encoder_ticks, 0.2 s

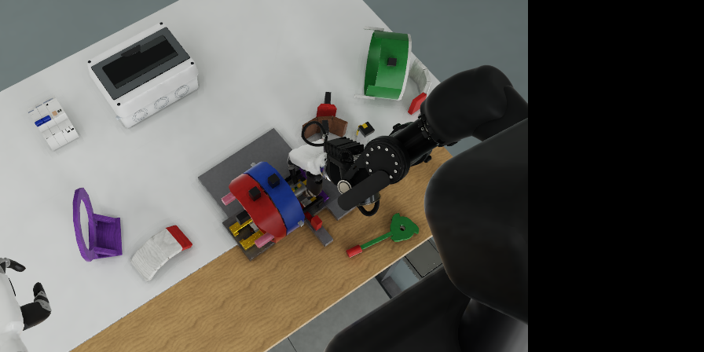R joints 85 0 -44 75 -10 -32 -32, 410 -76 55, -14 65 -75, 99 8 -12, 22, tips -110 116 151, -124 163 166, -106 114 121, -122 112 104, -143 110 95. L joints -19 80 -31 -99 67 33 -4, 416 408 291, 46 -64 -61, 88 24 42, 26, tips 48 113 187, 51 175 197, 52 125 145, 71 130 131, 93 133 126. Camera 27 244 1173, 36 -22 -91, -52 -85 0
3019,2050,1548,2898,1934,1683,1682,22,-110,116,151,-124,163,166,-106,114,121,-122,112,104,-143,110,95,1827,2958,1698,926,2808,2425,2008,26,48,113,187,51,175,197,52,125,145,71,130,131,93,133,126

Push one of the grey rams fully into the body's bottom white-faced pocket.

3019,2062,1552,2890,1936,1682,1676,0,-110,116,151,-124,163,166,-106,114,121,-122,112,104,-143,110,95,1828,2958,1698,926,2808,2425,2008,30,48,113,187,51,175,197,52,125,145,71,130,131,93,133,126
